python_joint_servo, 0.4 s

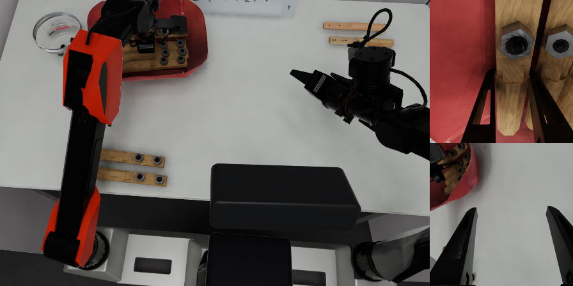R joints 25 95 -51 -10 11 50, 352 -134 158, 67 53 -52, 2 -71 -71, 60. L joints -12 145 -131 47 14 71, 546 241 47, 48 6 -88, -87 -10 -48, 27. Camera -41 48 800, 35 0 -94, 4 -100 1
right.servo_j([0.432, 1.653, -0.885, -0.182, 0.184, 0.875])
right.gripper.move(0.060)
left.servo_j([-0.213, 2.538, -2.287, 0.825, 0.243, 1.237])
left.gripper.move(0.027)

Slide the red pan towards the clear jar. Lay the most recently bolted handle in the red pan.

right.servo_j([0.431, 1.652, -0.885, -0.179, 0.188, 0.873])
left.servo_j([-0.210, 2.535, -2.286, 0.823, 0.248, 1.228])
left.gripper.move(0.016)
